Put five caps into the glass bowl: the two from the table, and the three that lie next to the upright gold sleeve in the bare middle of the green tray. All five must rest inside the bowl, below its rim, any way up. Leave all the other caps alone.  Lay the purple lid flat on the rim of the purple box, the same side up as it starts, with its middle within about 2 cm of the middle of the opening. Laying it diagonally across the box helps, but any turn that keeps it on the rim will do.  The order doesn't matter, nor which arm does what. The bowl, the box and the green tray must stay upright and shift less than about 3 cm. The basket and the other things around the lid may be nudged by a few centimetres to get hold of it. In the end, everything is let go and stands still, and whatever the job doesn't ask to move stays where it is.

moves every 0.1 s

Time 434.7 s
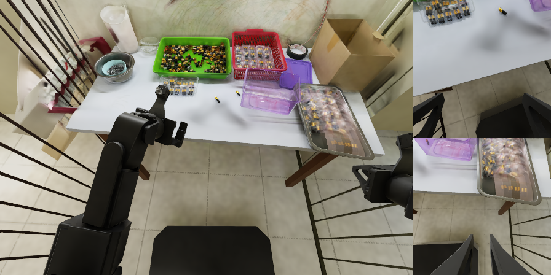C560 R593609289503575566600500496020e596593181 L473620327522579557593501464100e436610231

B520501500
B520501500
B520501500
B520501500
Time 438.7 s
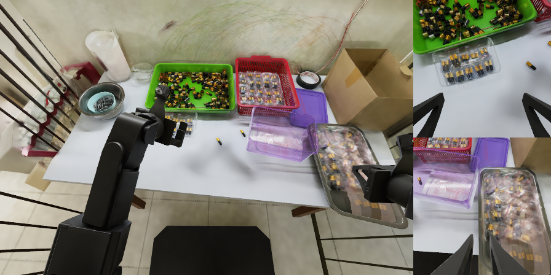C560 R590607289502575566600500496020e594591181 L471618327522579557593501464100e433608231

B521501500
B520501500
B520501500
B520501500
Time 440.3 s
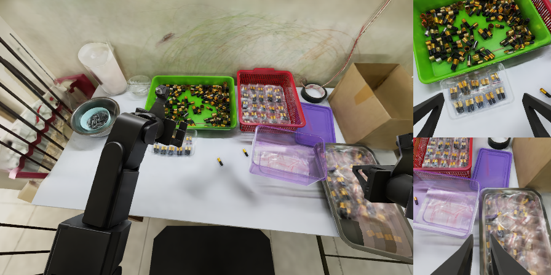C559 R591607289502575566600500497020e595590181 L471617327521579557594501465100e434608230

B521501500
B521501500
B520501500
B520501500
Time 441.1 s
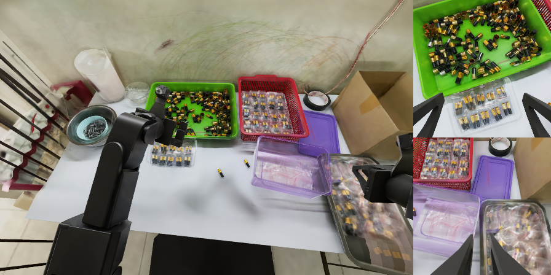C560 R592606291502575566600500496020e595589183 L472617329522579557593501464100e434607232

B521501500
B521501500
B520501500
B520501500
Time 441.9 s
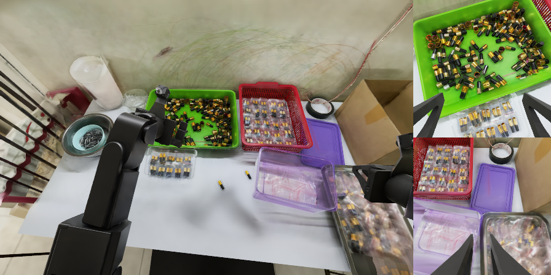C560 R592606290503575566600500496020e595590182 L472617328522579557593501464100e434607232

B521501500
B521501500
B520501500
B520501500
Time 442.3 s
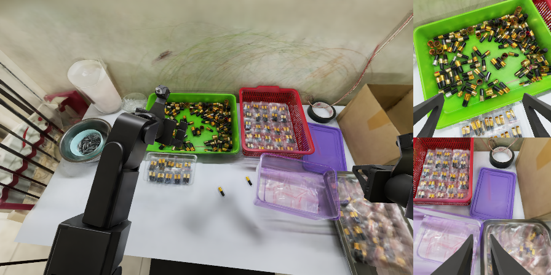C560 R591603290502575566600500496020e594587182 L471614328522579557593501464100e433604232

B520502500
B520502500
B516502500
B511501500
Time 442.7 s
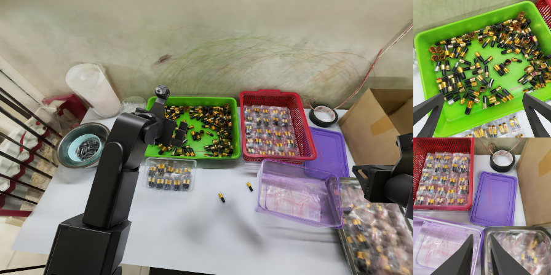C560 R591606289502575566600500496020e595590181 L472617327522579557593501464100e434607231

B506501500
hold
hold
hold
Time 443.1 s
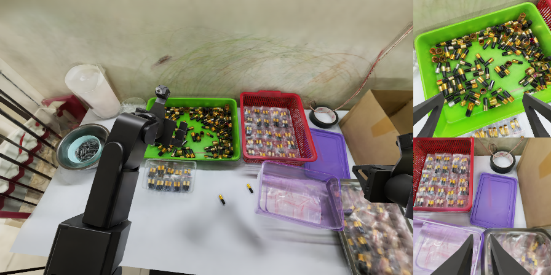C560 R592606289502575566600500497020e596589181 L472617327521579557593501464100e434607231

L504505502498508503460
L509510504496517505460
L508516509493521509466
L507520510492522510486
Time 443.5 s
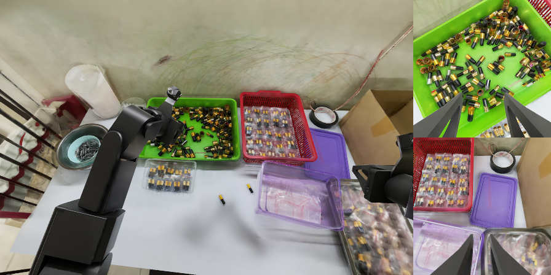C560 R592606289502575566600500497020e596589181 L477620328529584547581505442051e428604239

L510521509492524509500
L508523508491524510500e478478544
L507523509491523511500e481475547
L505522510492524512500
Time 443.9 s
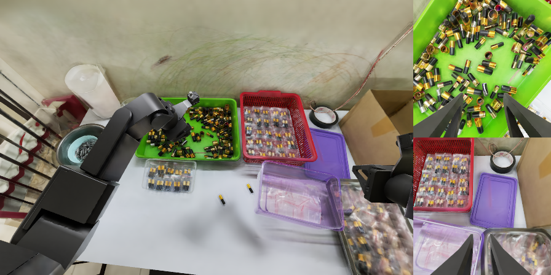C560 R592606289502575566600500497020e596589181 L482627331531591527553507416050e421596256

L507521508491524510500
L506521507491523510500
L505521508492520510500
L508521507492518508500e509474542
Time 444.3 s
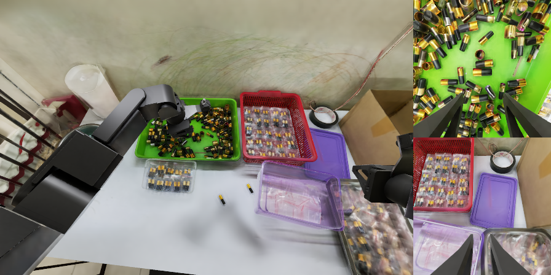C560 R592606289502575566600500497020e596589181 L484633333524597510525504403050e421588271

L513523504495510504500e511482529
L510525504498503503500
L507518500
L506509496
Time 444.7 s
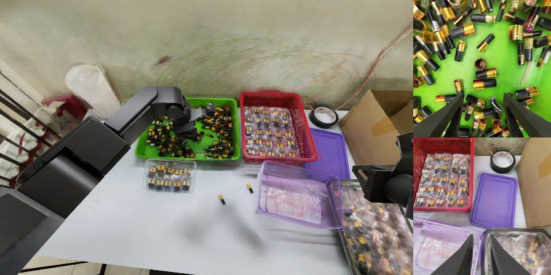C560 R592606289502575566600500497020e596589181 L486640335521598505517501401050e424583278

L506502498
L506501498
L506501498
L506501498
L505501499
L503501499
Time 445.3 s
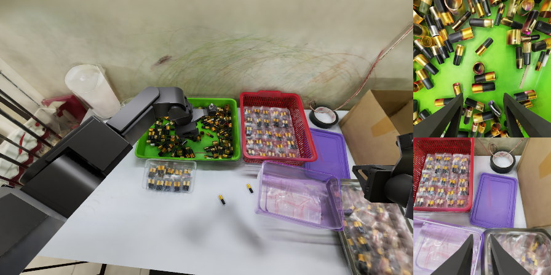C560 R592606289502575566600500497020e596589181 L488641335522598504516501401050e425584279

hold
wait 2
L500504498
L500508497
L500508496
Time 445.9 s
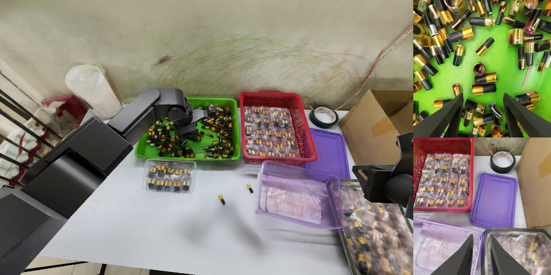C560 R592606289502575566600500497020e596589181 L488642335522598505517501401050e425584279

L500508496
L501507498
L500508498
L500506498
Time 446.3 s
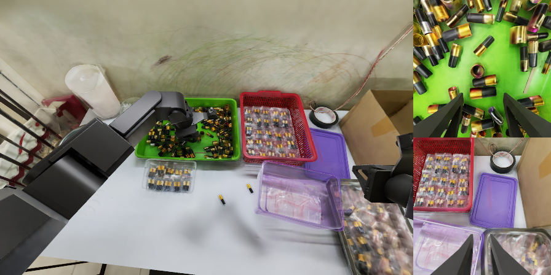C560 R592606289502575566600500497020e596589181 L488645335522598505517501401050e426584278

L500506498
L500507498
L501506498
L501503498
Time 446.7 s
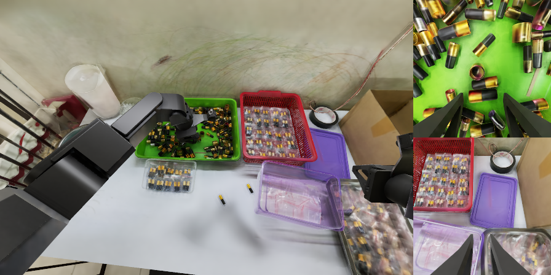C560 R592606289502575566600500497020e596589181 L488647335522598504517501401050e426584279

L501501498
hold
hold
hold
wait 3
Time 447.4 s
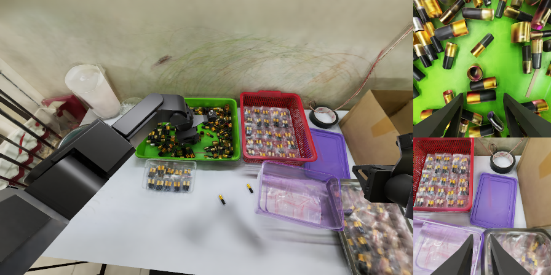C560 R592606289502575566600500497020e596589181 L488647334521598504517500401050e426584278

L500499500500500500473
L500499500500500500473
L500499500500500500486
L500499500500500500491
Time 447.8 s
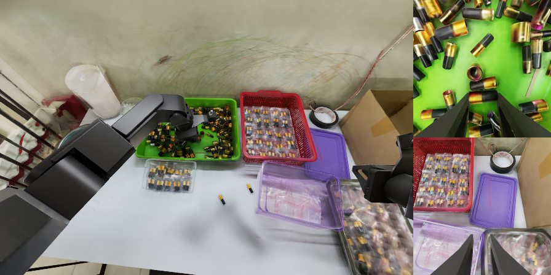C560 R592606289502575566600500497020e596589181 L488647334521598504517500401034e426584278

L500499500500500500491
L500499500500500500491
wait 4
L499489500
L499479500
L497465501
L493456504
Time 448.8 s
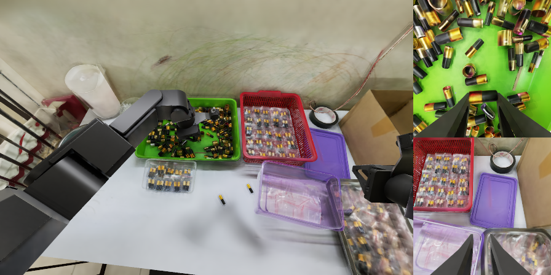C560 R592606289502575566600500497020e596589181 L489640332520598501515498401034e425584278

L477457512504498500490
L465461518504496501490
L449473527504493503490e463468509
L440480537506492504490e462462512
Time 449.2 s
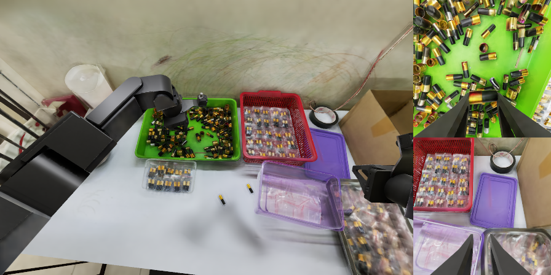C560 R592606289502575566600500497020e596589181 L478630337520598505520501402034e417579278

L428488538505492508490
L430496533502490506490
L430498533502490506490
L427494537503489506490
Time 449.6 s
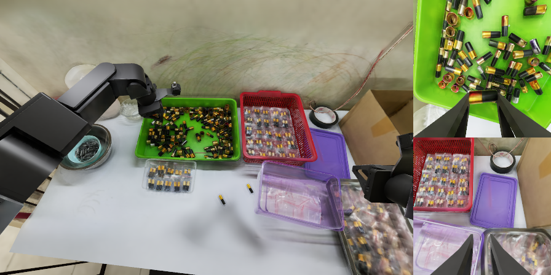C560 R592606289502575566600500497020e596589181 L456630348514599510528505404034e409569282

L428491537503488506490
L430493534503489506490
L443502527502491505490
L452509521501491504490
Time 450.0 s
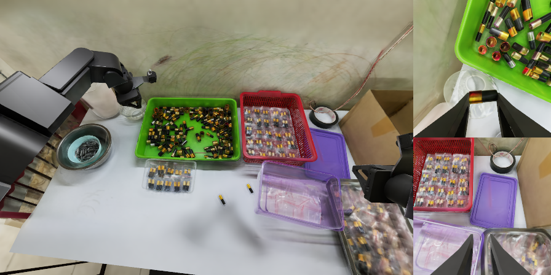C560 R592606289502575566600500497020e596589181 L435630360507599516537512408034e407562286

L469521512500494503490
L483528507499497502490
L498526505
L500520506
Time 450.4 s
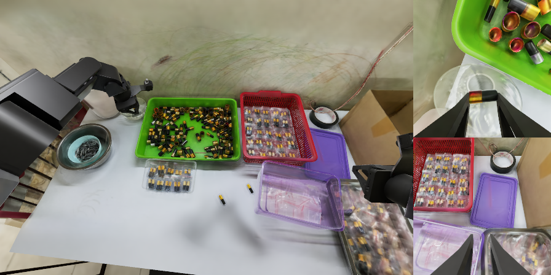C560 R592606289502575566600500497020e596589181 L431642362506599515539511409034e411560290

L495507507
L492498505
L493493506501498501514
L495492506501499501510
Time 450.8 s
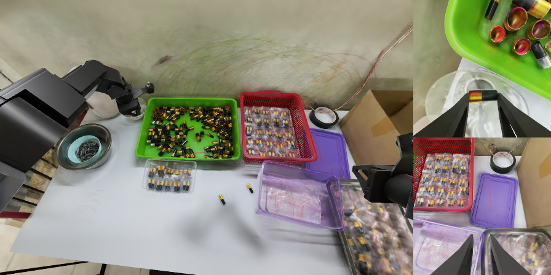C560 R592606289502575566600500497020e596589181 L430645362505599514540511409039e414560292

L496493506501499500507
L496493506
L497494504
L498497502
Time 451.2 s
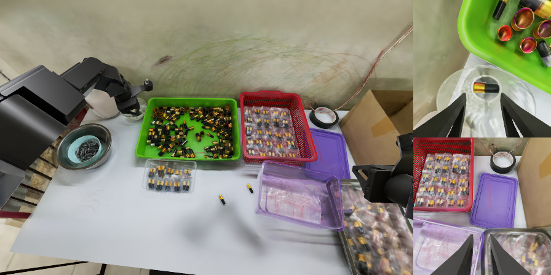C560 R592606289502575566600500497020e596589181 L429643364505599515541512409043e414559293

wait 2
L499498500
hold
L500489499
L500480498
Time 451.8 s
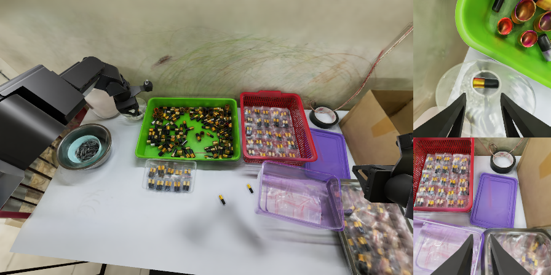C560 R592606289502575566600500497020e596589181 L429641363502599513541511409043e412559292

L506467496
L507460491
L529473481501503496509
L550486474501506493509
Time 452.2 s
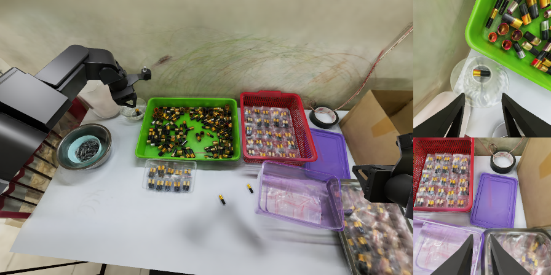C560 R592606289502575566600500497020e596589181 L434628360505599514541511410048e406562286

L565497469500507492506
L568499469500507493500
L572498470500507492500
L574497469500507491500
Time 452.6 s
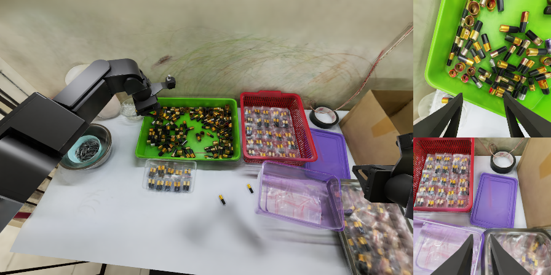C560 R592606289502575566600500497020e596589181 L458628349513598512537507407052e409572280

L570499468499506492500
L568499467498506492500
L564502469499506492500
L560506471499506492500e518511500
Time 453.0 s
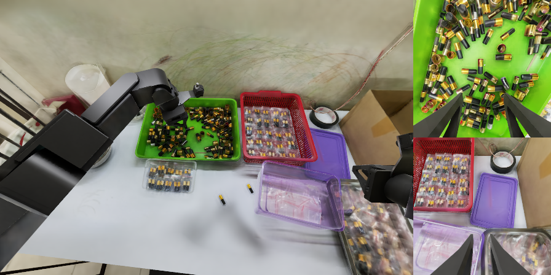C560 R592606289502575566600500497020e596589181 L481628340522597511533503406052e417580278

L542521478498504496500e514506502
L526531486498503499500
L514531494
L506532494
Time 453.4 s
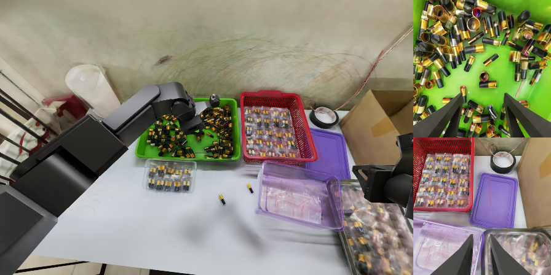C560 R592606289502575566600500497020e596589181 L492636337527596511530502405052e422581280

L501523492497500502500
L501513491497500501500
L503505493
L502504494
L502505493
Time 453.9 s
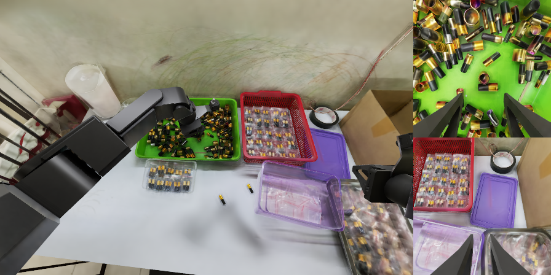C560 R592606289502575566600500497020e596589181 L491640337526596509530501405052e423582280

L502504494
L502504495
L502501497
hold
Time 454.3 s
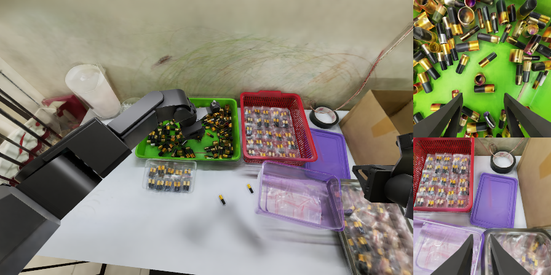C560 R592606289502575566600500497020e596589181 L492641335526596508530500405052e424583279

hold
hold
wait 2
L500503500
L501508499
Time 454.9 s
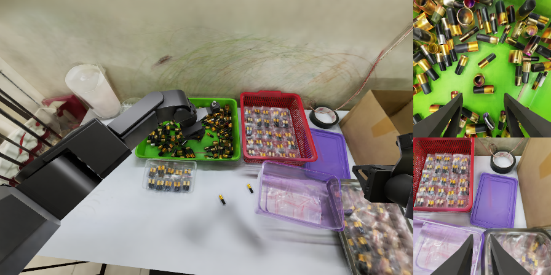C560 R592606289502575566600500497020e596589181 L492641335527596509530500405052e424583279

L499508499
L499508498
L499508499
L499509499
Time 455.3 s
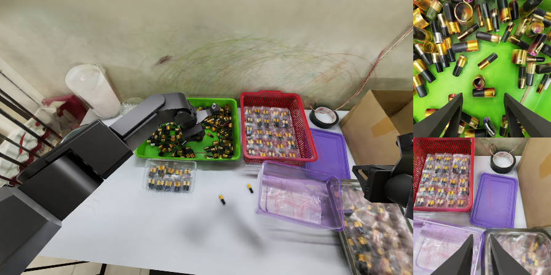C560 R592606289502575566600500497020e596589181 L492644335526596509530500405052e424583279

L499507498
L499507499
L500508500
L499507499
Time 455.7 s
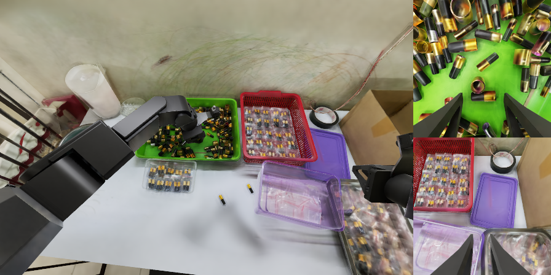C560 R592606289502575566600500497020e596589181 L492646335526596509530500405052e425583279

L499503499
hold
hold
hold
L499501500500500501469
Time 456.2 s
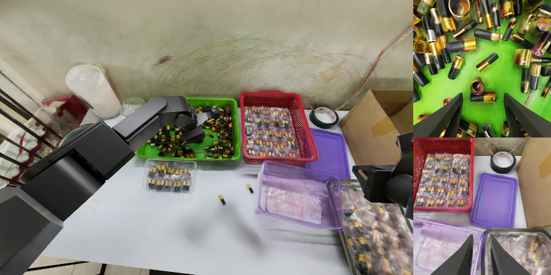C560 R592606289502575566600500497020e596589181 L492647335526596508530500405045e425584279

L499501500500500501469
L500500500500500500482
L500500500500500500492
L500500500500500501491
L500500500500500501491
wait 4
L498490499
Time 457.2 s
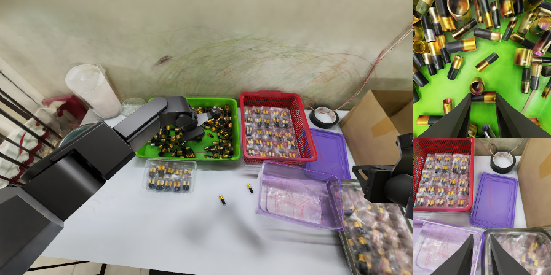C560 R592606289502575566600500497020e596589181 L492647335525597508530500405030e425584279

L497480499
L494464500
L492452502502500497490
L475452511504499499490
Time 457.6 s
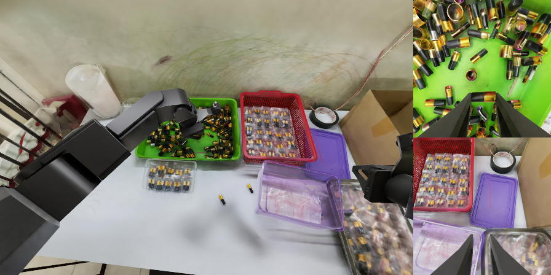C560 R592606289502575566600500497020e596589181 L491638332523597505529498404030e422582279

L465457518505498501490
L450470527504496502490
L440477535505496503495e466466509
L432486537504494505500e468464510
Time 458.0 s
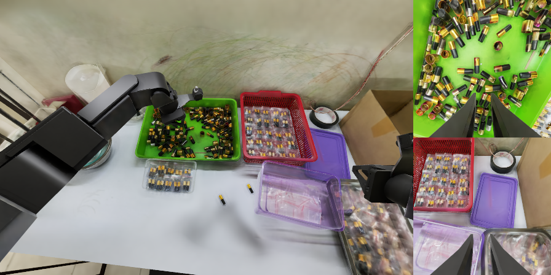C560 R592606289502575566600500497020e596589181 L474629341521597510531503405019e413576279

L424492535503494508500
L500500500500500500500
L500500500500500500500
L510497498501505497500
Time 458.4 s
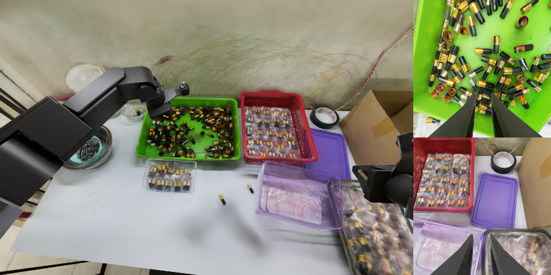C560 R592606289502575566600500497020e596589181 L467630344518598510532504405019e409571281

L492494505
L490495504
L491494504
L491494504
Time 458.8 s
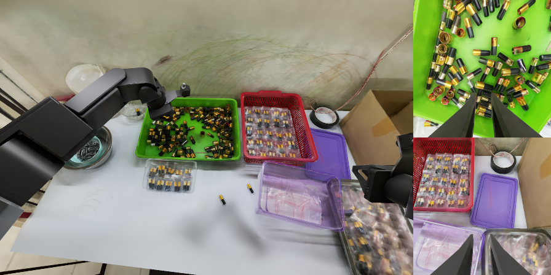C560 R592606289502575566600500497020e596589181 L467630344519598509531503405019e410571281

L499497499501497501527
L509500493500496502527
L528504484499497501515
L542510475497497500500
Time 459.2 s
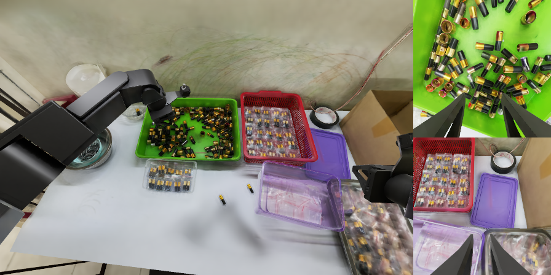C560 R592606289502575566600500497020e596589181 L468632342512599510540504409046e411573280

L553513472497498499500
L551513474498498499500e523515500
L535514482e514505503
L520516489
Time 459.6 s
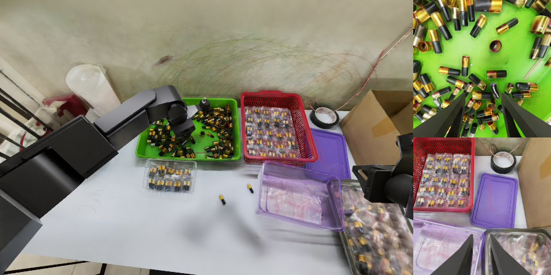C560 R592606289502575566600500497020e596589181 L481638335511599508543502410046e417579280

L511509496
L506504498
L505502497
L506501497
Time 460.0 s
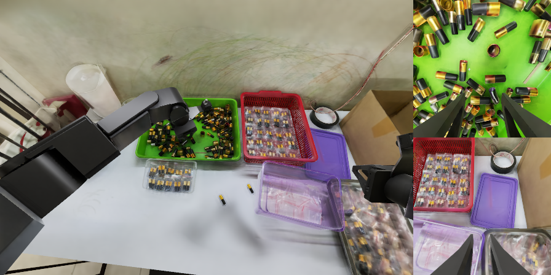C560 R592606289502575566600500497020e596589181 L482640335511599508543502410046e418579280

L506501497
L506501497
L505501497
L503500498
hold
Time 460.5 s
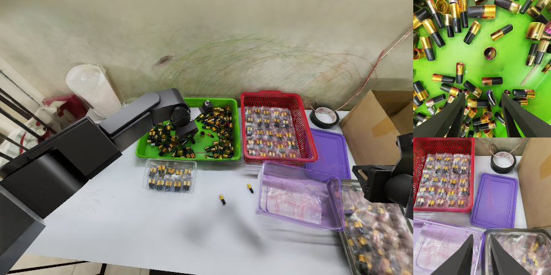C560 R592606289502575566600500497020e596589181 L483640334512599507543502410046e419579280

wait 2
L505501499
L508502498
L510506496
L508508496
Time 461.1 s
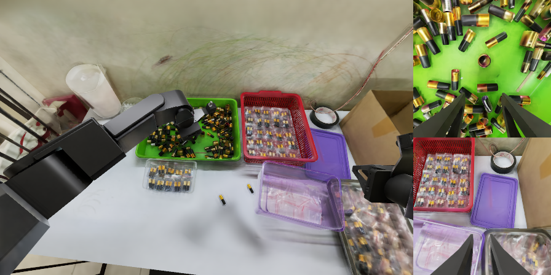C560 R592606289502575566600500497020e596589181 L487641333513599508543501410046e421580280

L503506498e501496504
L500506500e499494505
L497505502
L495503505
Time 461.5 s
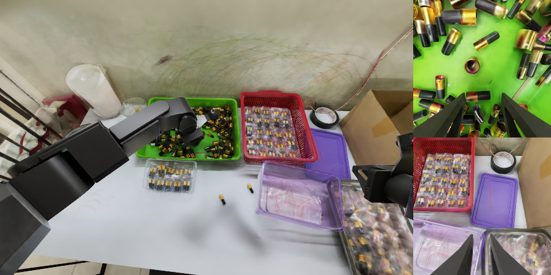C560 R592606289502575566600500497020e596589181 L488646331512599506542501409046e422581280

L496499506
L498500505
L498502505
L499502504
